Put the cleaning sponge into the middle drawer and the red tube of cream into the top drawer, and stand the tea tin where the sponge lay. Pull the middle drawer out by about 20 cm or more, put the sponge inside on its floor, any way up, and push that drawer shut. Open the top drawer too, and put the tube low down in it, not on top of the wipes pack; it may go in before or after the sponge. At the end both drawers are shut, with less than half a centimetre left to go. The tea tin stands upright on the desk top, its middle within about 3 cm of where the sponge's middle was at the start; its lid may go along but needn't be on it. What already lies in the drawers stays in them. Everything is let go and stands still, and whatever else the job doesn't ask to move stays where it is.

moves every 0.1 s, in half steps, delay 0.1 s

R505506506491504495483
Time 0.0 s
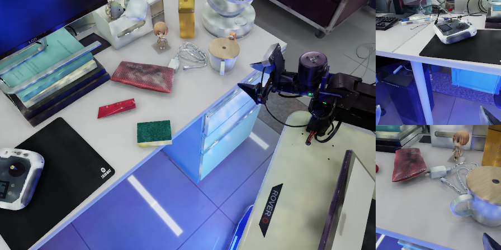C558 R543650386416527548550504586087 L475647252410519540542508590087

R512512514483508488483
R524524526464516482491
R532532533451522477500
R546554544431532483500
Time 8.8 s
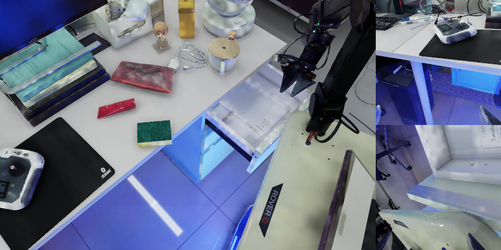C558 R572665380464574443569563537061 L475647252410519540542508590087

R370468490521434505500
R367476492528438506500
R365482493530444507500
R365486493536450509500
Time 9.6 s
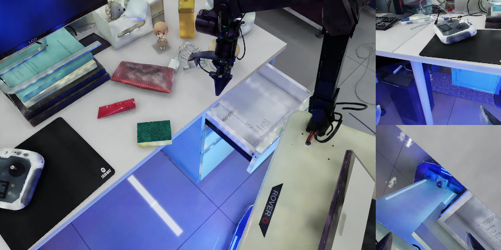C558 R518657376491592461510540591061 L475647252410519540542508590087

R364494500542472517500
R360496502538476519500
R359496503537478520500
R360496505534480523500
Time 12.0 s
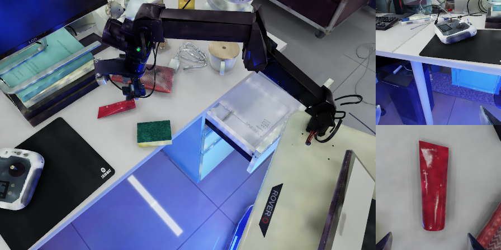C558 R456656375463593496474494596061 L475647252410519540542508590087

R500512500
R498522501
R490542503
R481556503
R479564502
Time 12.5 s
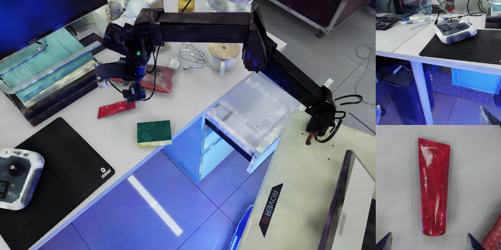C558 R455662375462593496474494596061 L475647252410519540542508590087

R480564501
R479550499
R481542498
R485532496
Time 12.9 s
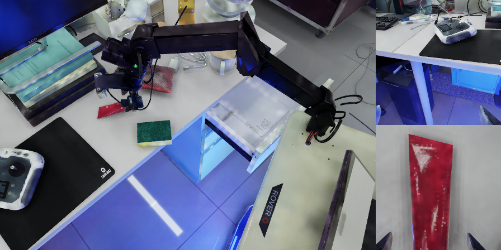C558 R452672375463593496474494596061 L475647252410519540542508590087

R486528498
R491518500498502501460
R496510500498502501460
R497506499498502501460
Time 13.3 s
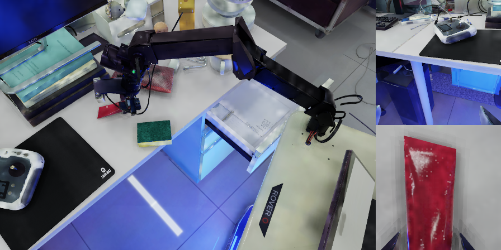C558 R451675375463593496474494596036 L475647252410519540542508590087

R499506498499500498465
R500506500499500498465
R500506500499500498465
R502494499498500501490
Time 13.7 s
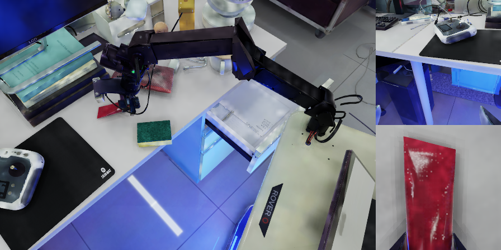C558 R450675375463593496474494596036 L475647252410519540542508590087

R502482499
R500456500500500504490
R500432500500500509490
R496430500501500511490
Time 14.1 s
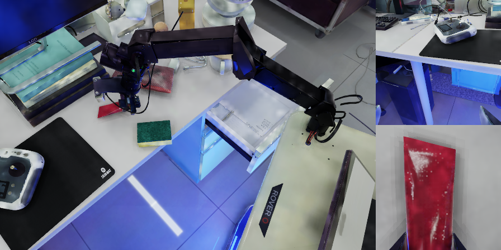C558 R451671375462593496474493596036 L475647252410519540542508590087

R495442498500500509490
R501472497
R501484497
R498484496
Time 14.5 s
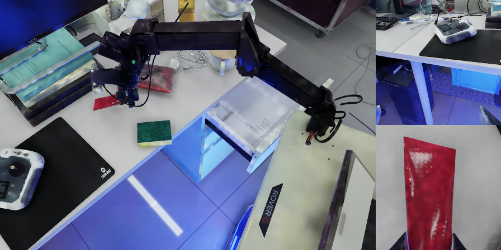C558 R451665375460591497474492596036 L475647252410519540542508590087

R498486496
R498488496
R496486497
R497488499
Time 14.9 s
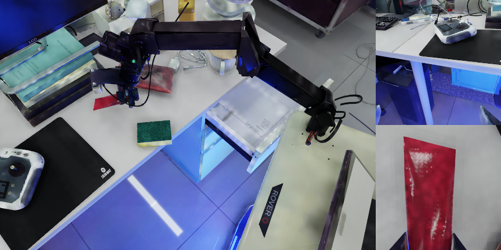C558 R451665375459591497474492596036 L475647252410519540542508590087

R499492498
hold
hold
hold
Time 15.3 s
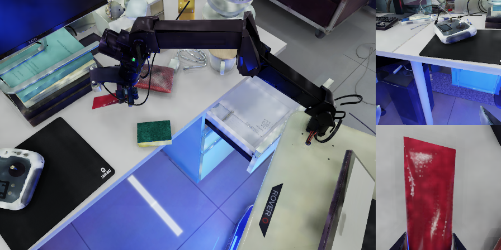C558 R450663375458591496474492596036 L475647252410519540542508590087

hold
R519500497500504496490
R537500493500510491490
R566498490499518485490
R590496487500524482490
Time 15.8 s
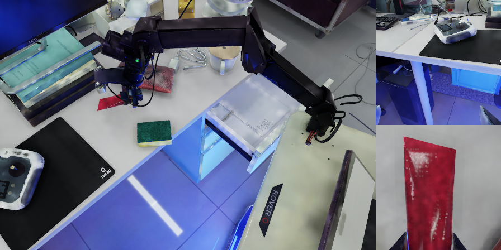C558 R458664373464593497479495598036 L475647252410519540542508590087

R615498485502532481490
R628498484503536483490
R634500483503538487490
R633502486505538491490
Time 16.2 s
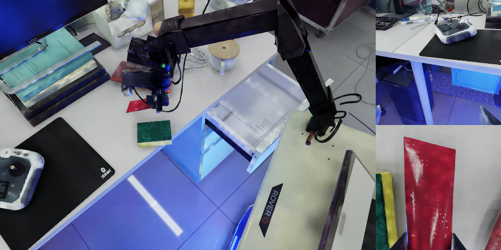C558 R483662368476597503498497600036 L475647252410519540542508590087

R632504488504538496490
R632506488506538499490
R632512491505538502490
R632518493504540504490
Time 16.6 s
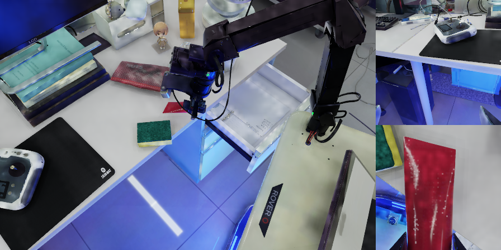C558 R511663364479597509520496598036 L475647252410519540542508590087

R632528502504542507490
R631534507504544507490
R619554524503552505490
R609572536502558504490
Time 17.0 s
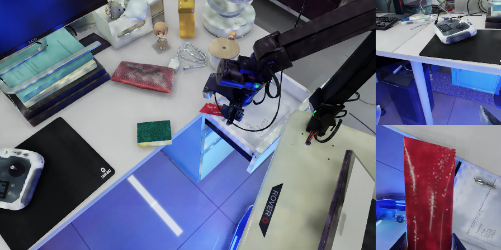C558 R537669363478596514545497589036 L475647252410519540542508590087

R591588553503566501490
R577596567504572498490
R559592569504568500490
R550586565504564500490
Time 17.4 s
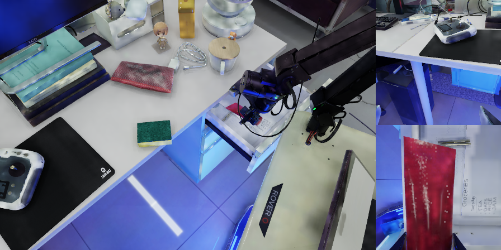C558 R554687373487597521579497562036 L475647252410519540542508590087

R543584564505560502490
R540586563507556501490
R528582553507544501490
R517576543507532501490
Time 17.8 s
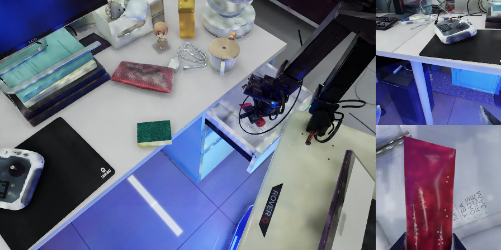C558 R562704383496597524595497531036 L475647252410519540542508590087

R507560528507516501490
R505546515507506501490
R504536509506502499490
R508532507504502496490
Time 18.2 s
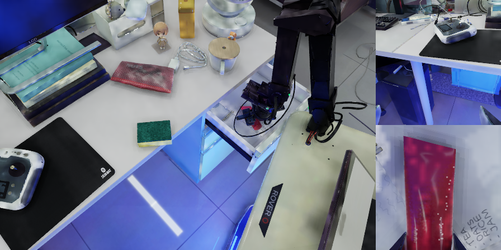C558 R561713385495597525597499525036 L475647252410519540542508590087

R510518506504502496521
R514508506504502496520
R518504505504502494517
R519504502503502492500
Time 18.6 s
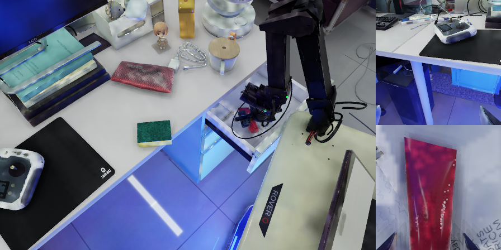C558 R560715386493596526597500524054 L475647252410519540542508590087

R521504501503502492500
R522504500502502490500
R515504499501500493500
R509502500
